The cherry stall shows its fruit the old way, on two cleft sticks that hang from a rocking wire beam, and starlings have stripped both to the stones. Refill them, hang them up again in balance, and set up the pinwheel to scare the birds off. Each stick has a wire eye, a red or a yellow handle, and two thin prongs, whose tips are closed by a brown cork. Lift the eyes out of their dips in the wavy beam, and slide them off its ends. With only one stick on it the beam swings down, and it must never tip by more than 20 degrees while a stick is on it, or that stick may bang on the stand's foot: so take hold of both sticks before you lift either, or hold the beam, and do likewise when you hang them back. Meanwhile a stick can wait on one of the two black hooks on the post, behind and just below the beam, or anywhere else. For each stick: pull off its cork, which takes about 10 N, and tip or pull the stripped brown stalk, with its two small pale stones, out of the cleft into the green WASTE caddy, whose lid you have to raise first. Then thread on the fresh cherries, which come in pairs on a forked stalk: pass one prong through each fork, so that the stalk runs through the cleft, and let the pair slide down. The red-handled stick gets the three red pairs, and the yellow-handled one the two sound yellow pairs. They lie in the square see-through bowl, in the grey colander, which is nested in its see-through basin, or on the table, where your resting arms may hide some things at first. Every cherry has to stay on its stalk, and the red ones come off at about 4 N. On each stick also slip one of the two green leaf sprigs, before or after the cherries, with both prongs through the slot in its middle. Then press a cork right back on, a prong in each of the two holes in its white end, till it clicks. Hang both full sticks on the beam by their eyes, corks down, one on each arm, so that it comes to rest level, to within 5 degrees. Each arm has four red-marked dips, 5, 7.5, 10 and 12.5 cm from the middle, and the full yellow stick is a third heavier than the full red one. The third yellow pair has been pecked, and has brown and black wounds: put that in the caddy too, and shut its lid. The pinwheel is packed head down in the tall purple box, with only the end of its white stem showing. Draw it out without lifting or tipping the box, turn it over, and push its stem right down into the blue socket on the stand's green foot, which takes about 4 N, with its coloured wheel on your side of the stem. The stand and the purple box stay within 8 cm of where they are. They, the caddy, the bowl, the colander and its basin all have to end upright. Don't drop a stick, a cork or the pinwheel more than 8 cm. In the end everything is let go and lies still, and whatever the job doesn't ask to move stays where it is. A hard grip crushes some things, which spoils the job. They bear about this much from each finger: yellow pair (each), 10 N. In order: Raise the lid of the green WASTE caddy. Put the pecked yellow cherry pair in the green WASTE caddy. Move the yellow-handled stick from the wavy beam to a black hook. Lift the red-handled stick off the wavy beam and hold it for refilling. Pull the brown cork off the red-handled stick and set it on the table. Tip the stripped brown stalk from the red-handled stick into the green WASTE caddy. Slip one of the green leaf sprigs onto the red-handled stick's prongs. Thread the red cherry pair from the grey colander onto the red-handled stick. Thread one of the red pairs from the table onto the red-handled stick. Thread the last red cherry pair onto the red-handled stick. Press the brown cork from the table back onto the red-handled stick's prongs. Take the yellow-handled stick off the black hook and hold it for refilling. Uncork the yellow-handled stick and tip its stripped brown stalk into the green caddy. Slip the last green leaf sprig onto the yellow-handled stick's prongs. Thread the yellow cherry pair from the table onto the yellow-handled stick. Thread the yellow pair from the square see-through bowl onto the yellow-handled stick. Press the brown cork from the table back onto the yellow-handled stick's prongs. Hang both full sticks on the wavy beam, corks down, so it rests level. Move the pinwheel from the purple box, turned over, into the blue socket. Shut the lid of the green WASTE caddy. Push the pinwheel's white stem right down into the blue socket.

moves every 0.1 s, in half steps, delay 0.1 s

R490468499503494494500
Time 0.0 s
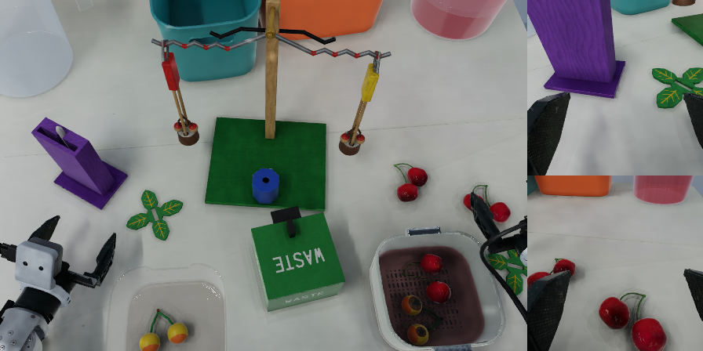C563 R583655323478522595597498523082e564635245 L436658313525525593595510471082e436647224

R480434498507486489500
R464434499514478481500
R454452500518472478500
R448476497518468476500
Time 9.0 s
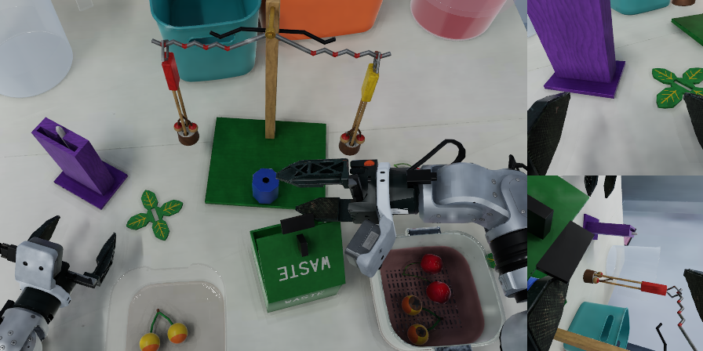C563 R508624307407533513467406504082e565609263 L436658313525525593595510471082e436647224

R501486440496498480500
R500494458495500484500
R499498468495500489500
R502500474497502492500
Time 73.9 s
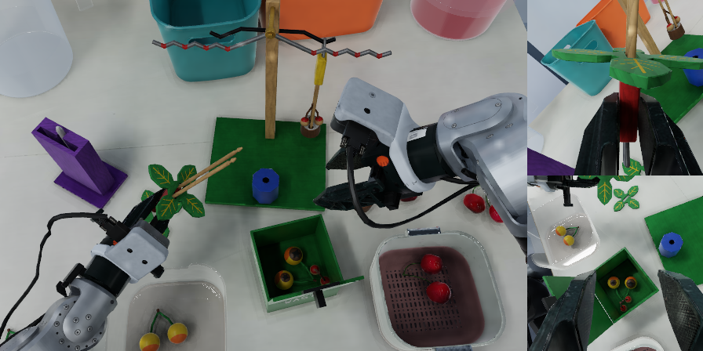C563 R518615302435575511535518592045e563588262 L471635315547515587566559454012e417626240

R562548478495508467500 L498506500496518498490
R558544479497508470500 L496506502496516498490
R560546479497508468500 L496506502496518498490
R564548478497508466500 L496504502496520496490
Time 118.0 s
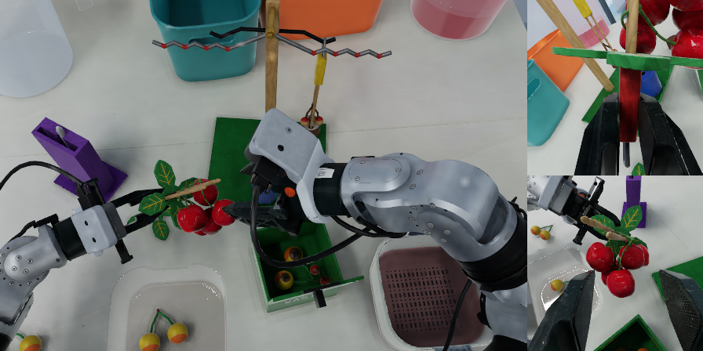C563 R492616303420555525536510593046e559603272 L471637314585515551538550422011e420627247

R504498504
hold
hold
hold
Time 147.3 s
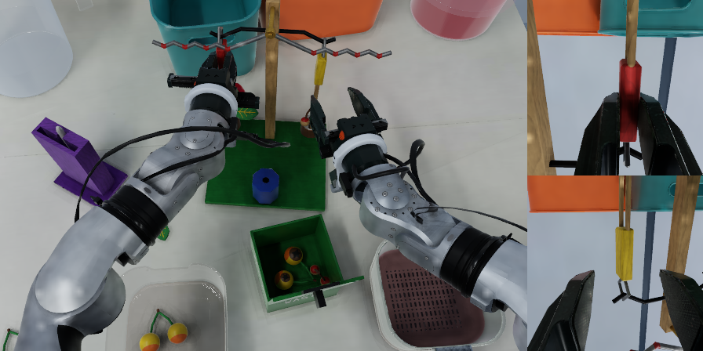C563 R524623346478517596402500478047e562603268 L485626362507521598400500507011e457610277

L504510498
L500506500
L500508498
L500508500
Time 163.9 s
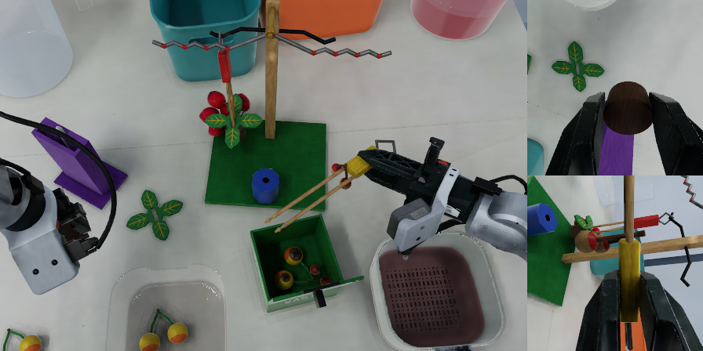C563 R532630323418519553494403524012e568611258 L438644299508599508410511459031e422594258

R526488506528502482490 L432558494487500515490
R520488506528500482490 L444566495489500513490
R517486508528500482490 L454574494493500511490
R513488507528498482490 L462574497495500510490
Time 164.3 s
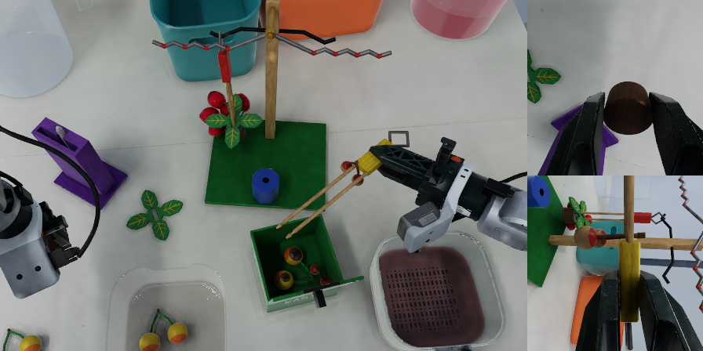C563 R535628324419518555483402508012e568610259 L429656298501600501409501458031e424599261

R507486507530494481490 L476574500497500506490
R501486506532492479490 L486578501
R498492504524494484490 L492556499
R491492505524492482490 L492534501
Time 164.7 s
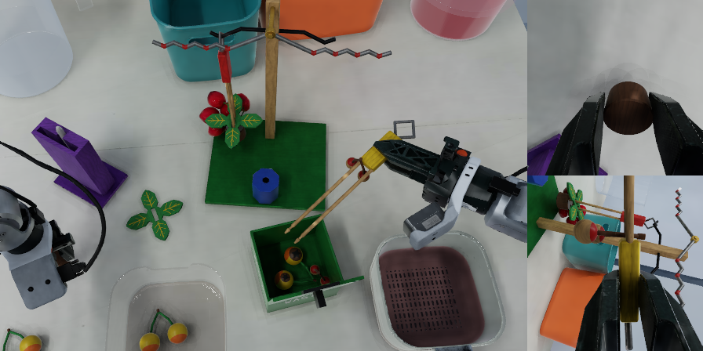C563 R535625325418519555472404491012e568609260 L427669298500600499409499459031e425605264

R482486504530486479490 L494522501
R476488504535482473490 L496518500500502502514
R472492501533480473490 L496510498
R468492499533478473490 L494504497500500502516
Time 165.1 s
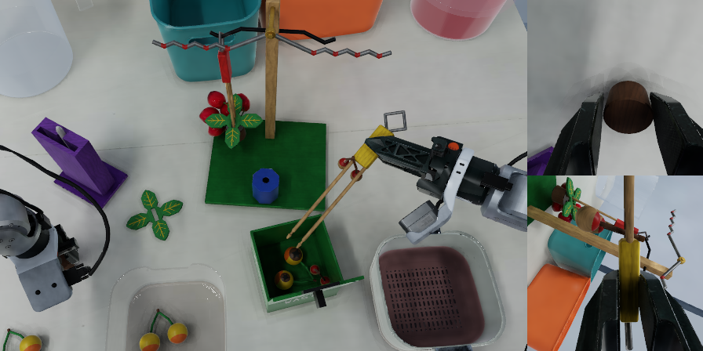C563 R531622326415521549461413470012e567608261 L426671298499600500409499459042e426607264

R466494495534478475490 L496502498500500502507
R465500489534476475490 L496502498
R463498487534476477490 L496502496
R463496485534474477490 L494502495
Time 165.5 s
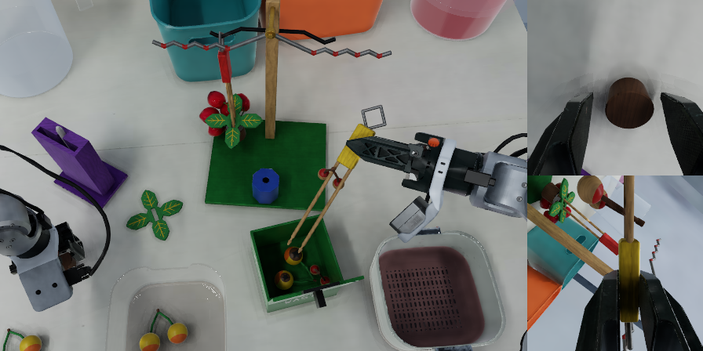C563 R524620325412524540456429445012e567607262 L426671298499600500409499459049e426607264

R462496480534474479490
R464498481532474481490
R468498481530478485490e498508502
R475496486525482488490e498508502
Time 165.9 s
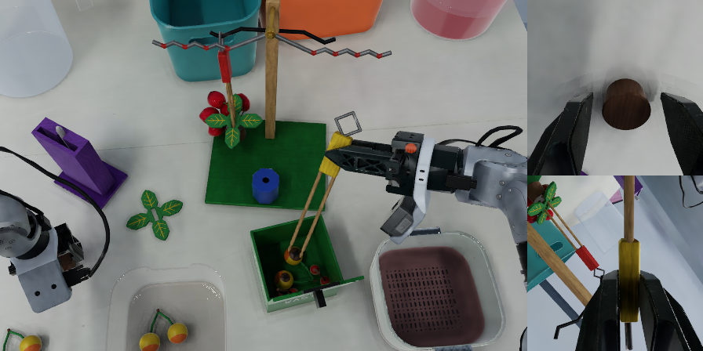C563 R519619322410528532457443429012e566607262 L426672298499600500409499459049e425607264

R483494490516488495490
R486492495514492495490
R486494495514492495490
R485494493514490495490
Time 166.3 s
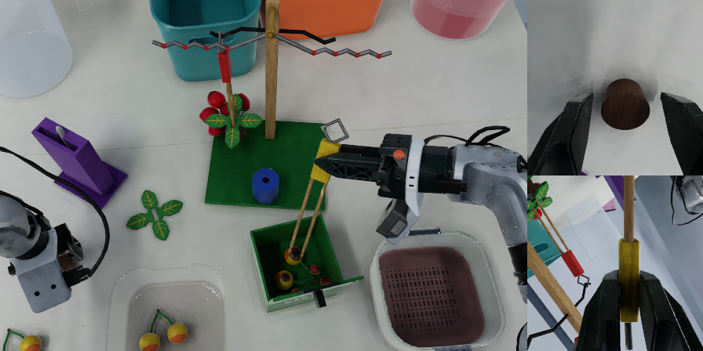C563 R516619320409529528460451422012e566608263 L426672298499600500409499459049e425607264

R485494493514490495490
R483494492514488495490
R486496495512490495490
R492498497508496497490
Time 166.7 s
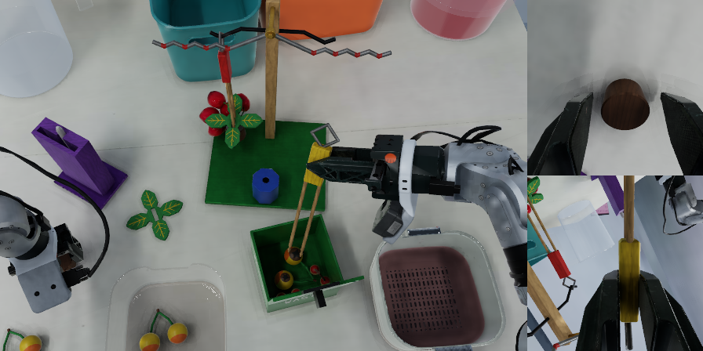C563 R513618318408530524464459416012e566608263 L426672298499600500409499459049e425607264

hold
hold
R500498504
R502498504
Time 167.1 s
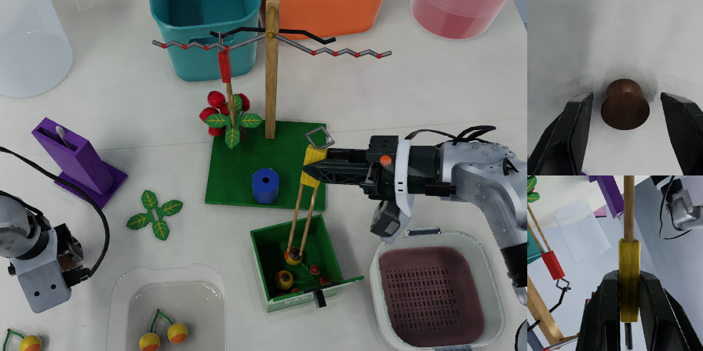C563 R512618318408531524464461415012e566608263 L426672298499600500409499459049e425607264

hold
hold
hold
hold
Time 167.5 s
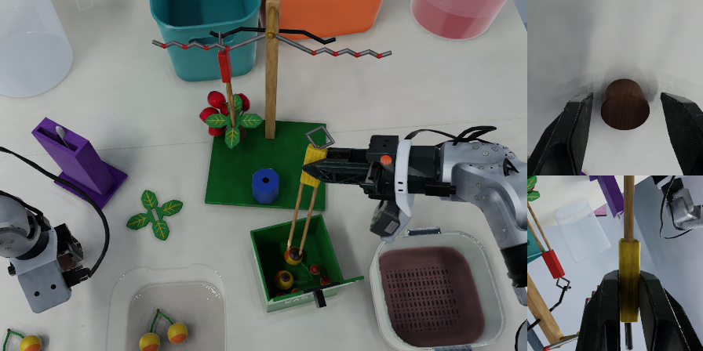C563 R512618318408531525464461415012e566608263 L426672298499600500409499459049e425606264

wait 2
R508500505491506505490 L502470502500496500500
R517502512483512511490 L504440502500494500500
R523502516479516512490 L512418505500492496500
R530504519473522514490 L523438510499480492500
R534504521468524517490 L531462513497468490500
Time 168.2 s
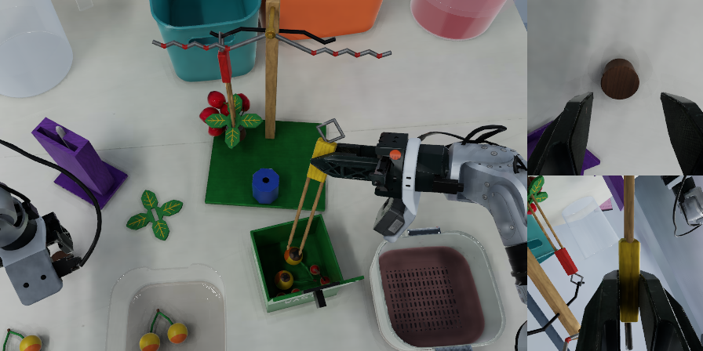C563 R516618321409528530459450424012e566608263 L426661299498600499411498454049e424603263

R536504521466526519490 L532480519497456488500
R538502524466526519490 L534486521499454488500
R534506519466526521490 L534490523499454490500
R531506517466526521490 L536490523499454490500
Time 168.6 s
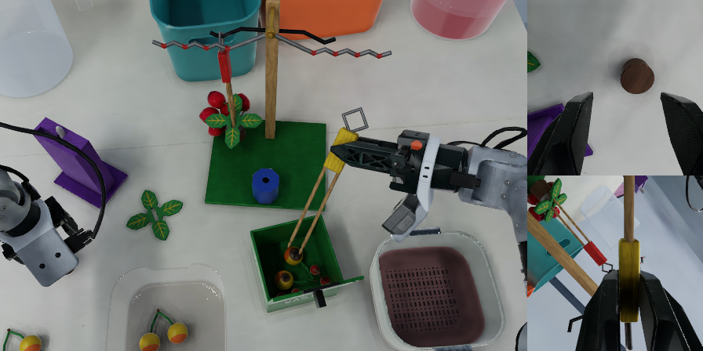C563 R524620325412525540455431443012e566608262 L431659301503600497426501432049e424602263

R525504512466524523490 L532490523499454490500
R523504512468522525490 L534490523499454490500
R519506508467522527490 L536490525501454490500
R516508505467520527490 L536488525501454490500
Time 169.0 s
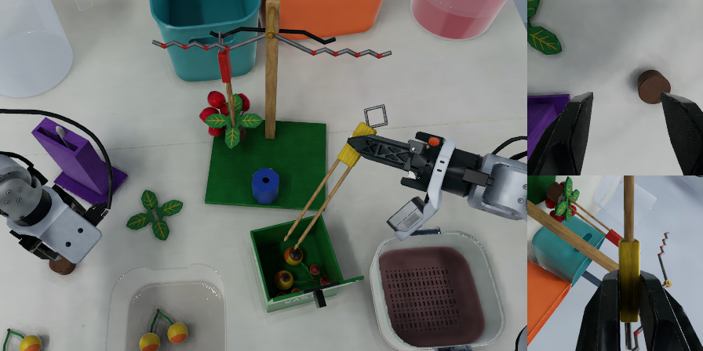C563 R528623327415522549458416465012e567610261 L436658305507600498448502414049e425601263

R512504501467520529490 L536488523499454490496
R512502501469520529490 L536488525499454490500
R506502499469520531490 L536488525501454490500
R502496500471518532490 L536486525501454490500
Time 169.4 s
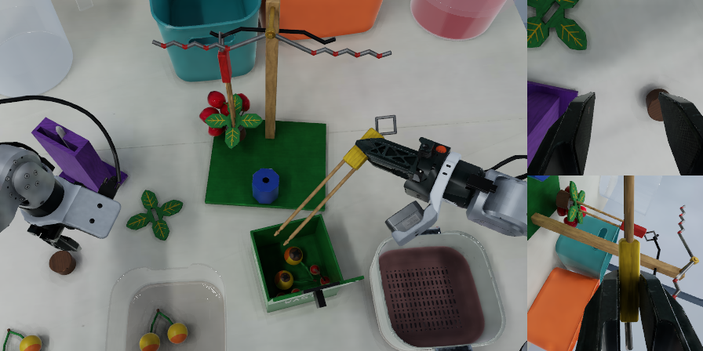C563 R531627327419520555469406489012e568612259 L440657308511599498474501403045e426601265

R496496500473518532490 L536486525501454490500
R494500499471516532490 L536486527501454488500
R490508499469516531490 L534486527501454488500
R486506499469516533490 L534486527501454490500
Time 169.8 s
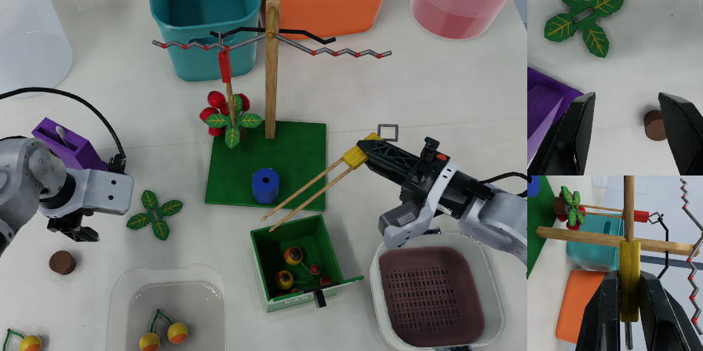C563 R530628326422515561487401508012e570613255 L445657312516599500502500400045e429601267

R484510497469516533490 L534484527501454490500
R480508496469514533490 L532484527501452490500
R478510496469514533490 L530500525501456490500
R476512496469514531490 L530514523501458492500
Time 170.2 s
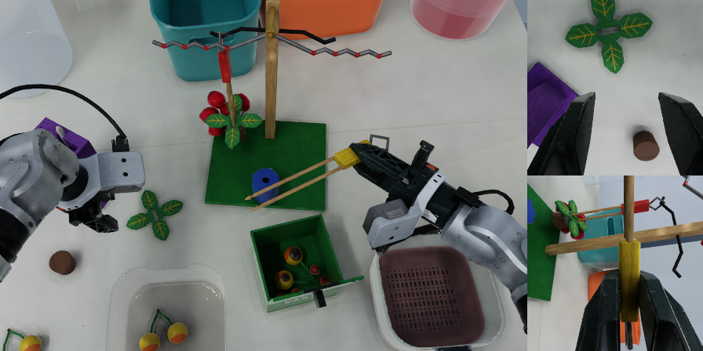C563 R527630325426512566508404527012e571614253 L450656316519598504529498404045e432601269

R476514496467514531490 L520512518503474494500
R476514496467514531490 L511502511502488496500
R476516496467512533490 L505494509
R476518494467512533490 L507494507
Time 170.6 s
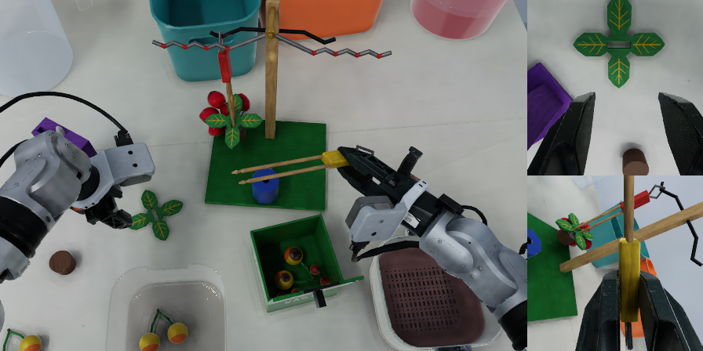C563 R523633325430512571529414542012e571615251 L451659318519598506539498408045e434602271

R482512494478508522490 L508494505
R482512494480508518490 L508494505
R484510495482508518490 L506496505
R482512494480508520490 L504498502
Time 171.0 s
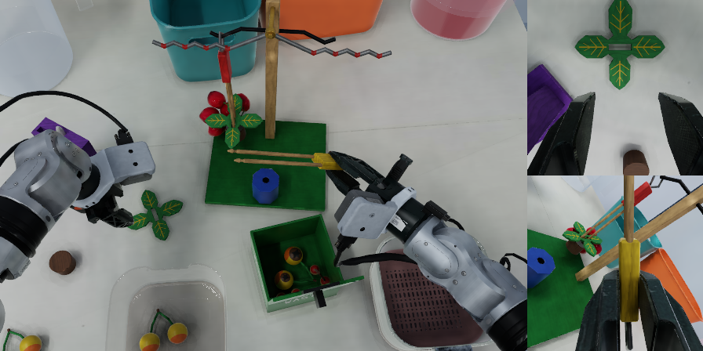C563 R520634324433512573542425551012e571616251 L452658318520598507539498408045e434602271

R482512494480508520490
R482512494480506520490
R482512494480506520490
R486510495487504515490
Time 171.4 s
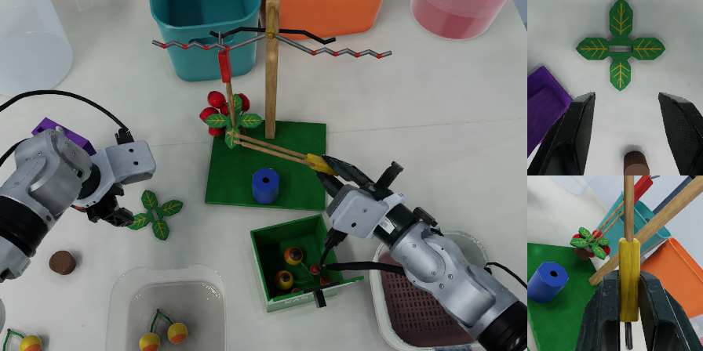C563 R517636323435513575553437557012e571617251 L452658318520598507539498408045e434602271

R490506495493502507490
R492502495
R494502495
R494502495
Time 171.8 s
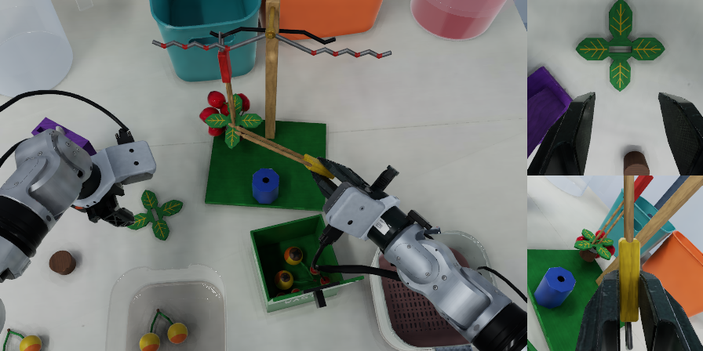C563 R516637323436513576556441558012e570618251 L452658318520598507539498408045e434602271

R494500495
R496500496
R496500498
hold
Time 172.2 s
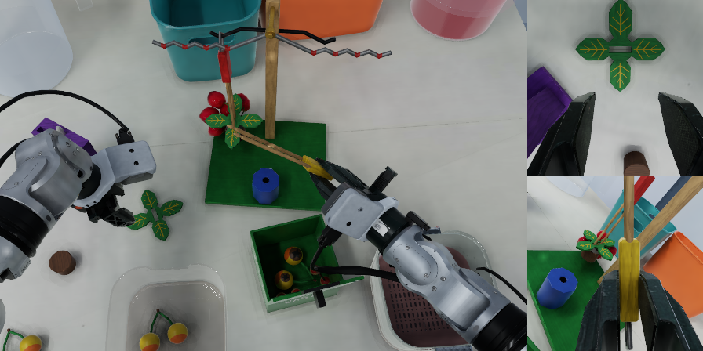C563 R516637323436513575556441558012e570618251 L452658318520598507539498408045e434603271

hold
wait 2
L502528504
L503558506500498500500
L501558506
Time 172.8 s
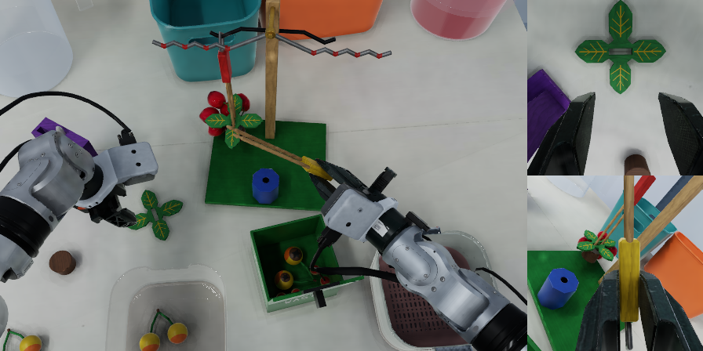C563 R516637322436513575556441558012e570618251 L453662319521598507539498408045e435604271

L497544506
L495538506
L496540502
L494538501
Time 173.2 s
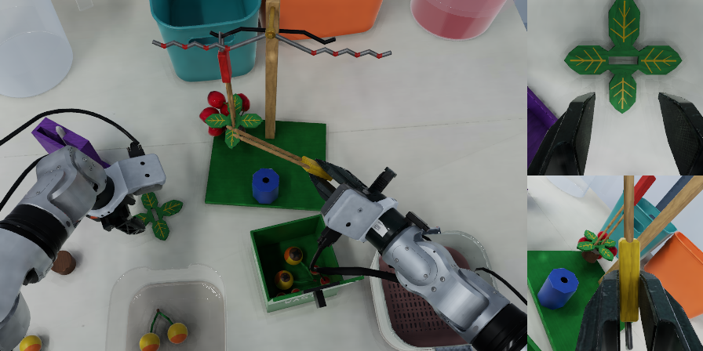C563 R516637322436513575556441558012e570618251 L453671319522597507540498408045e437610272

L494522501502498502494
L496512500500500502494
L494504499500500502487
L494504497498500502487
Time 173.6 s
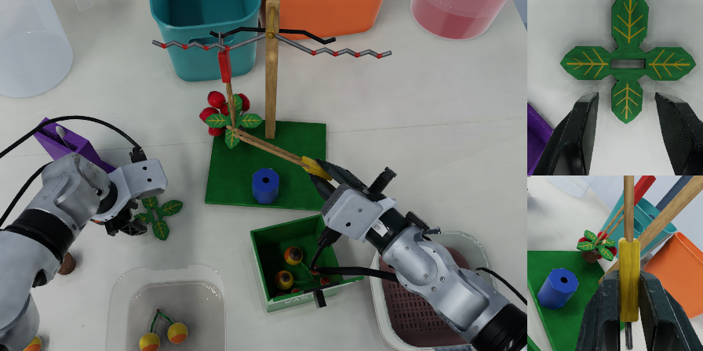C563 R515637322436513575556441558012e570618251 L453672320521597508540499408036e438611272

L496504498498500502487
L496504498498500502487
L496504498500500502487
L496504498500500502490
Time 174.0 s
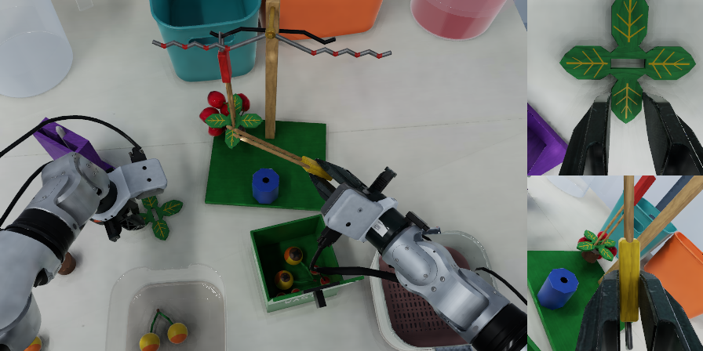C563 R515637322436513575556441558012e570618251 L453672320521597508540499408018e438611272

L498504496498500502493
L498504496
L499504494
L500504496
